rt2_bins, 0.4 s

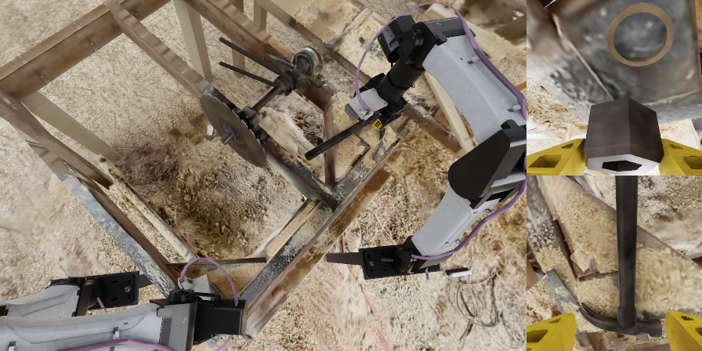R 376 -334 134, -6 8 -99, 89 46 -1, 58. L -98 108 41, -35 -6 -93, 29 -96 -4, 45. Camera 55 6 722, 29 -8 -96, -10 -99 5

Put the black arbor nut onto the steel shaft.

0 128 128 128 128 128 128 98 160 130 156 106 107 108 244
